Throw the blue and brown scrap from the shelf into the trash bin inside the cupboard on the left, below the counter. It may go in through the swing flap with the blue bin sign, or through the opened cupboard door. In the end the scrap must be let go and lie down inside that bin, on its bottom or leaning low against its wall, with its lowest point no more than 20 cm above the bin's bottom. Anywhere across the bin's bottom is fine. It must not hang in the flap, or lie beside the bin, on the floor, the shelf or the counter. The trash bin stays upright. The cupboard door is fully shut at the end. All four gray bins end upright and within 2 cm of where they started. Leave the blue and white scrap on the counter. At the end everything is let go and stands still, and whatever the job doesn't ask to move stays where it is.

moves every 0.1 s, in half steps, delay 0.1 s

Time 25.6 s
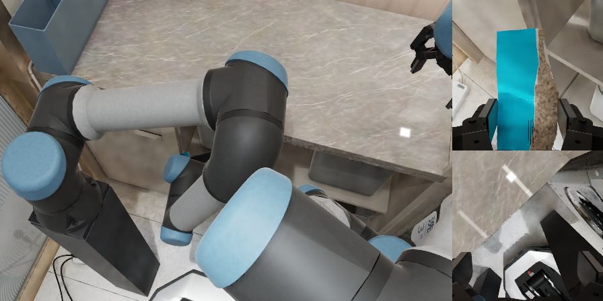C563 R591662367500600498550498413085 L470812392463580548591520537048

L460496507504492505490
L460496507506492504490
L466496507504492505490
L466496507503492503490
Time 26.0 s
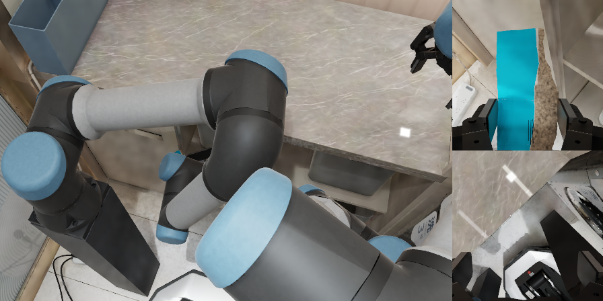C563 R591662367500600498550498413085 L464811393459578548588521542048

L465496507503492503490
L461496509505492503490
L461496509506492504490
L461496510506490504490
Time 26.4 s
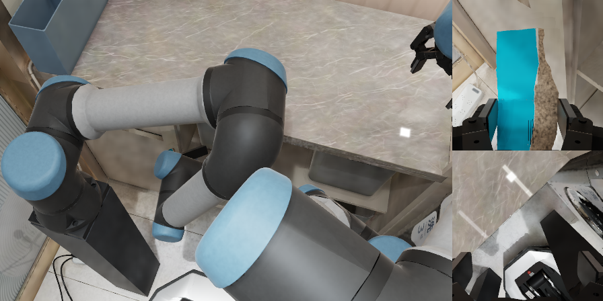C563 R591662367500600498550498413085 L459810394456576547586520547048

L461496510506490504490
L459496511506490504490
L459496511506492504490
L459496511506492504490
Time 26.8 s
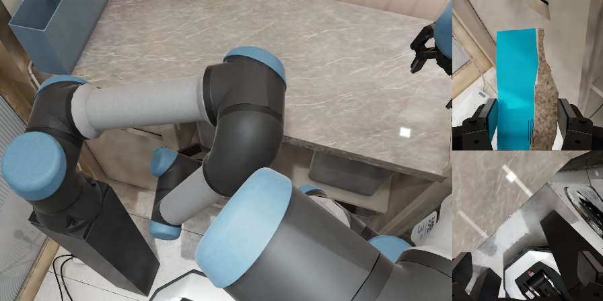C563 R591662367500600498550498413085 L454809396452574547583520552048

L460494513506492504490
L460494513506492504490
L460494513504492505490
L460496513504492505490
